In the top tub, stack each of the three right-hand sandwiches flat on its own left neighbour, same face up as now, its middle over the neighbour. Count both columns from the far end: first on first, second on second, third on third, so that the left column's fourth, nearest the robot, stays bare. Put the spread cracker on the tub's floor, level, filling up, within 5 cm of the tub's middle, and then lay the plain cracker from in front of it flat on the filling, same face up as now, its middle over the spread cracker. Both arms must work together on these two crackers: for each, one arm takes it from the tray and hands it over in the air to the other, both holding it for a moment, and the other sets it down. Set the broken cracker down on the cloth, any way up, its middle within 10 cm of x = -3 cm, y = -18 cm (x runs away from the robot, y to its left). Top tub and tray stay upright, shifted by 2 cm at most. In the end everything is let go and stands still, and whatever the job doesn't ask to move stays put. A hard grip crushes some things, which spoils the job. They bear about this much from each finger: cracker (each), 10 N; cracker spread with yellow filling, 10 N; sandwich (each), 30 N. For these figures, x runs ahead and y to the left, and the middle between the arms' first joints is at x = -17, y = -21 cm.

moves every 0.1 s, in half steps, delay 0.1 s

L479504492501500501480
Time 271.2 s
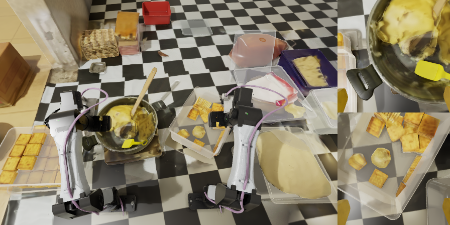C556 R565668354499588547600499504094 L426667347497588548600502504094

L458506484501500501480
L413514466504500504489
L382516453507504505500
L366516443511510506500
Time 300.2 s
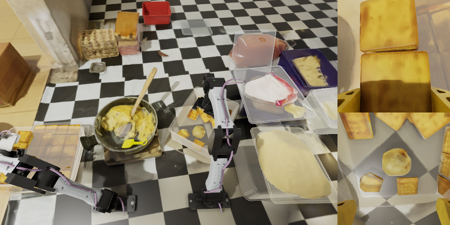C556 R553698379502600504587500450081 L319709332479578558596528497060

L494498500
L496500498
hold
hold
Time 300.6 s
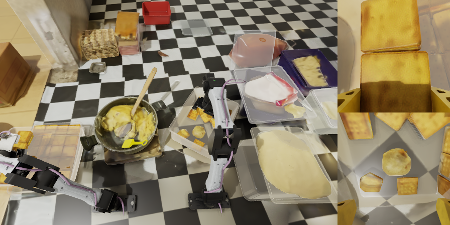C556 R553698379502600504587500450081 L318709332479578559596528497060

hold
R500510497
R502518493 L501500499
R502554493496500501500 L501500499500500500514
R502578493493500504500 L503500497500500500507
R501588499497500506500 L506500497
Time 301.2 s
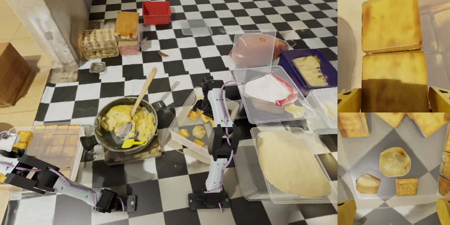C556 R553707377502600498587497450081 L318709332479578559596529497070

R503590506498500507500 L506500497
R501588510501500507500 L510480499
R502586511501500507500 L513462499
R504580510500498506500 L517450495499488496507
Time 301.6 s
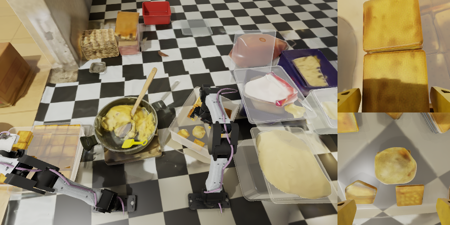C556 R552720377499600495587498450081 L318708332478577560595530497067

R505572509498498504500 L525450491496476493507
R507552507 L536464481496452487505
R507536502 L544462474494432487500
R507522499 L540458469493418490500
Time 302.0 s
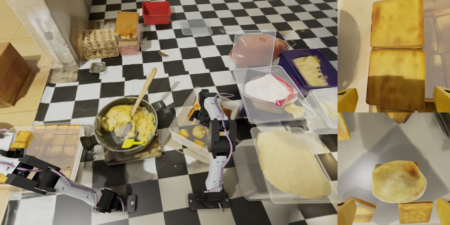C556 R551729378498600494587499450081 L321706329474580554597523512074

R507514496 L525454474495412494500
R509512495 L520462471497408494500
R509512492 L519472464499406493500
R508512490 L522476459500404492500
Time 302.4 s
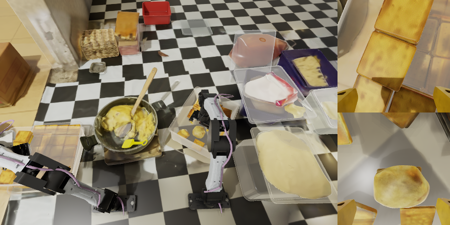C556 R552730379498600495587500450081 L326702327461583539586518547074

R508508490 L523472457500402492500
R503504494 L526472457500402494500
L531476456502402496500
L533494456500404494500
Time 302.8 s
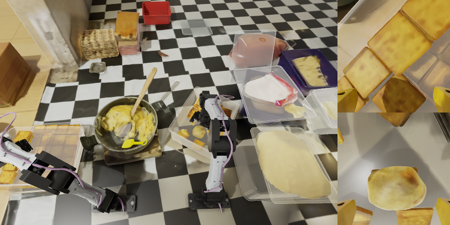C556 R552731378498600494587499451081 L328701324452585522560513579074

L531508456500406497500
L525528459499408499500
L520544463497412500500
L514544468494422503500
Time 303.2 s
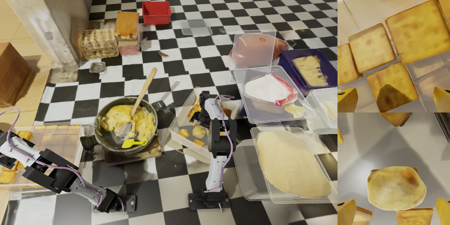C556 R552731378498600494587499451081 L331703322450586504525510596074

L511550471493432501500
L511542474490450501500
L513530472489464499500
L513514475490476501500
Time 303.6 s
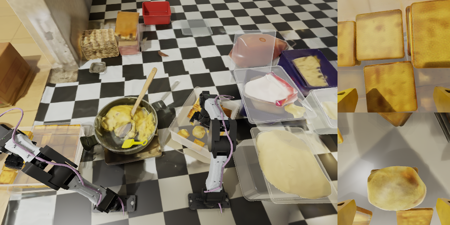C556 R552731378498600494587499451081 L331709321451587493501509600074

L514508477489484499500
L514508479487488501500
L512508481487490501500
L514508482487492501500
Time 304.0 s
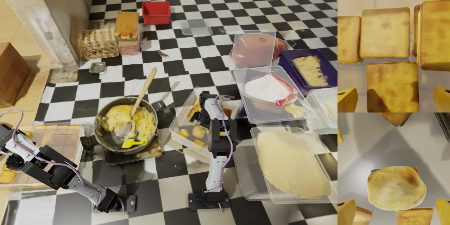C556 R552731378498600494587499451081 L331709320451587491497509600074

L514508482487494498500
L514506485489494499500
L508500488492496500500
L505500490
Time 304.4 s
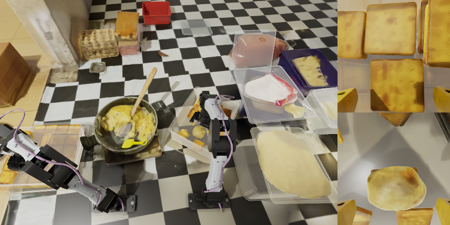C556 R552731378498600494587499451081 L332711319451586486494513599074

L502498496
hold
hold
hold
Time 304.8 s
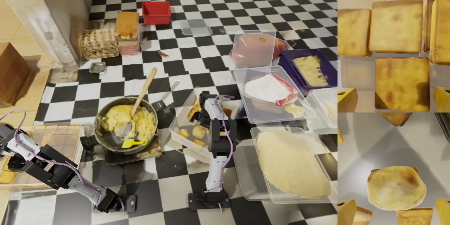C556 R552731378498600494587499451081 L332711318452586484494515599074

hold
R500504500499500501500 L497504503
R500510500 L496508504501502501500
R500514500 L494512505
R503520500 L493518507503504500500
R503522503 L491518508
R503522506 L490518509
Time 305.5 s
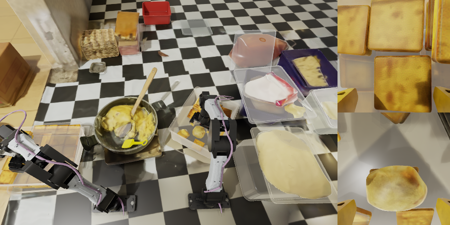C556 R552732377497600493587499451081 L333712318452586484494515599074

R503524506 L491520508
R504528504 L491522508
R503530503 L493522507
R504530504 L493522507
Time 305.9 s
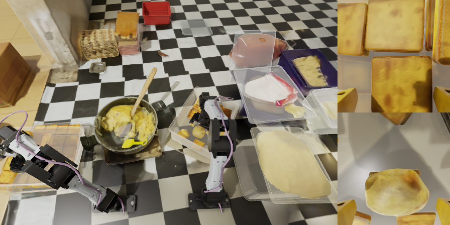C556 R552733377497600494587500451081 L332714318452586484494515599074

R504532504 L491524508
R504530504 L491522508
R503528503 L493518507
R504528504499502501500 L493514507
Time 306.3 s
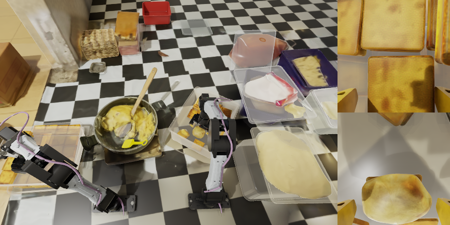C556 R552736377497600494587500451081 L332716318452586484494515599074

R504526504 L493510507
R503526503 L494508508
R503524503 L494510508
R503524503 L495510507
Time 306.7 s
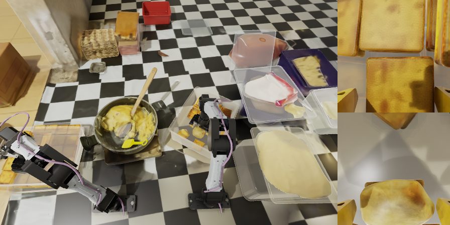C556 R552738377497600494587500450081 L332716318451586484494515599074

R503524503 L497508506
R503526503 L500504503
R503526500
R503524500
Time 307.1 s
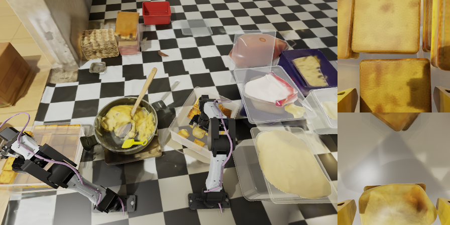C556 R552739377496600494587500450081 L332717319451586486496514599074

R503524500
R503524503
R503522503
R503520500
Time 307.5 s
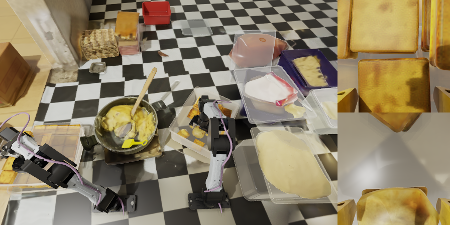C556 R552740377496600494587500450081 L332718319451586486496514599074

R503518500
R503516500
R503516500
R503516500
R503514500
R500500500500500500500 L500500500
hold
R500498500
R500496500
R500494500
R500492500
R500490500
R500488500
R500486500
R500484500
R500484500
R500484500 L500500500500500500495
R500482500 L500500500500500500495
R500482500 L500500500500500500495
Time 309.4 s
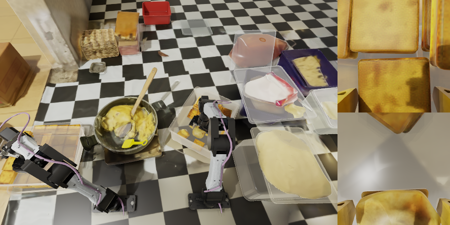C556 R552741377496600494587500450081 L332718319452586486496514599071

R499482501 L500500500500500500495
R498484504503500500495 L500500500500500500495
R498486504503500500495 L500500500500500500495
R500488503503500500495 L500500500500500500495
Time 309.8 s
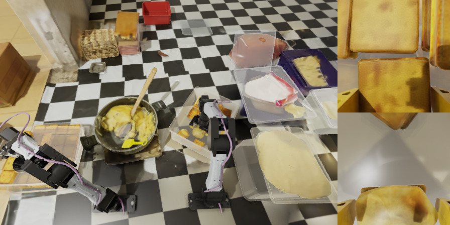C556 R552740377496600493587500450077 L332718319452586486496514599064

R500490503503500500495 L500500500500500500495
R500492503503500500495 L500500500500500500495
R498492504503500500495 L500500500500500500495
R498492504503500500495 L500500500500500500495
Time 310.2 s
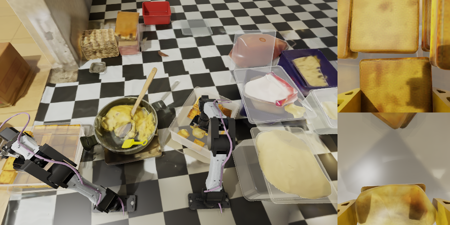C556 R552739377496600493587499450071 L332718319452586486496514599060

R500492503503500500495 L500500500500500500495
R500494503503500500495 L500500500500500500509
R500494503503500500495
R500496503501500499495
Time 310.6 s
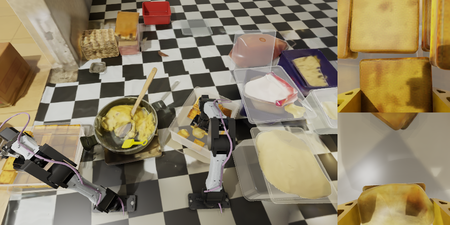C556 R552739377496600494587500450064 L332718319452586486496514599060

R500500500500500500495
R500500500500500500495
hold
hold
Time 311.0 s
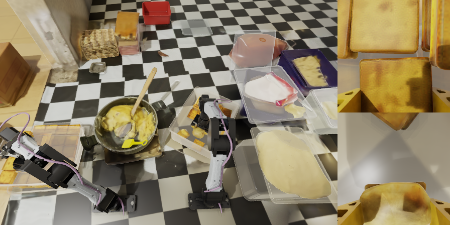C556 R552738377496600494587500450059 L332718319452586486496514599060

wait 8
L502488493
L503476489
L508462485500506500500
L510446478500512500500
L510442478499530501500
L507442483500546503500
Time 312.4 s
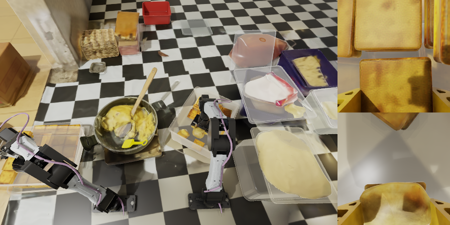C556 R552738377496600494587500450059 L332715317452587487500515599060

L506454492498564504500
L501464501500576506500
L497468508500584508500
L494466514501590510500
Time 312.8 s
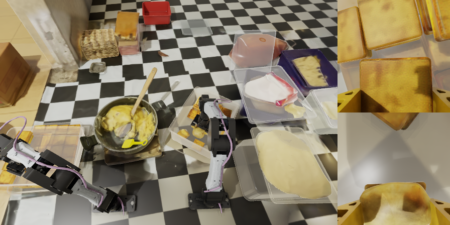C556 R552738377496600494587500450059 L335713314453588501530516594060

L492460515502592511500
L495458518504594513500
L498458518505594514500
L500458521506594516500
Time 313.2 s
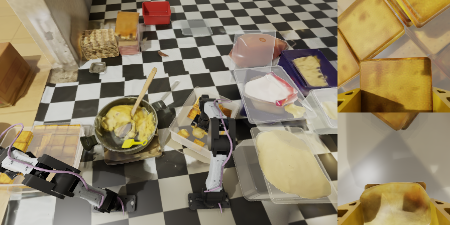C556 R552738377496600494587500450059 L334712313457588519565516574060

L495456521506594516500
L491456519506594516500
L472462520505590517500
L467484517505588514500
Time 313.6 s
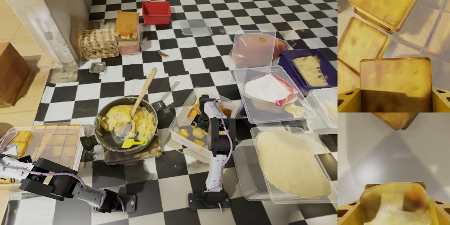C556 R552738377496600494587500450059 L331707313462585536588521543060

L461498514504584513500
L457500512504580513500
L461496514505564512500
L471494518508550509500
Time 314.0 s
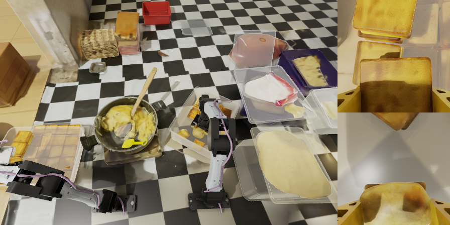C556 R552738377496600494587500450059 L322709312470584545596526513060

L488498522508534503500
L493500522510522499500
L498502518509512498500
L502500517509508498500
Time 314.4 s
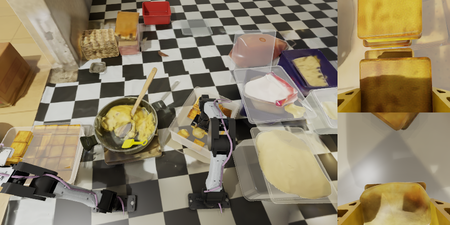C556 R552738377496600494587500450059 L318710313475583549596529499060

L503496516510506499500
L502496514509506498500
L502496514509506498500
L502496514510506496500
L502496514510506496500
L504496513509504498500
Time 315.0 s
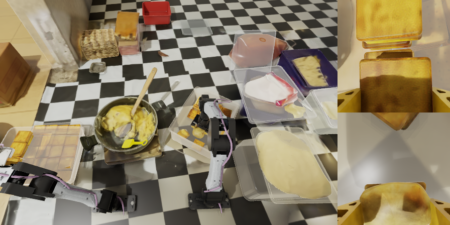C556 R552738377496600494587500450059 L318710314476583551596529497060

L504496510506502497500
L504498504
hold
hold
